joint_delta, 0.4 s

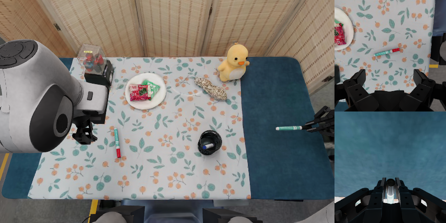R joints -19 29 -28 -111 35 109 -23, 418 -560 94, -2 50 -87, -100 -4 0, 16. L joints 1 -41 1 -153 -1 113 46, 332 257 309, 1 -2 -100, -100 -2 -1, 85. Camera 141 24 861, 40 2 -92, 3 -100 -1

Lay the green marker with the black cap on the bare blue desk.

R464591527577524487474484
